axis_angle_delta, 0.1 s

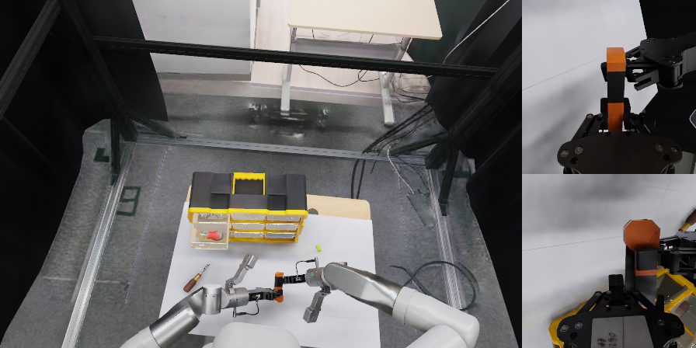R 322 -68 107, 3 58 -81, -24 79 56, 0. L 282 -46 114, 28 -80 -54, -26 -60 76, 16. Camera 56 15 1346, 48 3 -87, 10 -99 2

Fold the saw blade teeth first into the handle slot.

right position: 0.0 0.0 0.4; rotation: 0.83 -0.38 0.42 0.3
left position: 0.0 0.0 0.0; gripper: 0.0
